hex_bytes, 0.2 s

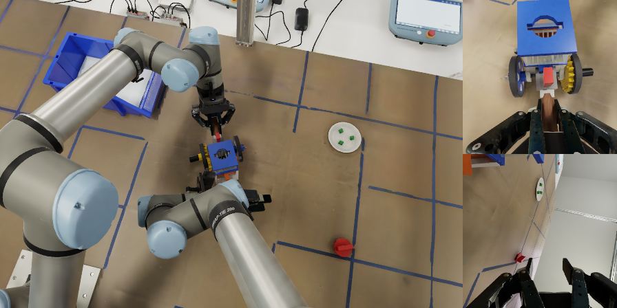R 89 804 122, 96 26 11, 23 -94 27, 54. L -48 899 369, 7 87 -48, -99 -1 -17, 23. Camera 972, 0 95 31, 100 0 0

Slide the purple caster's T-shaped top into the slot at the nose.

80B8598738907FB83B61D8017FF7FA7FD7CB7FDFF2
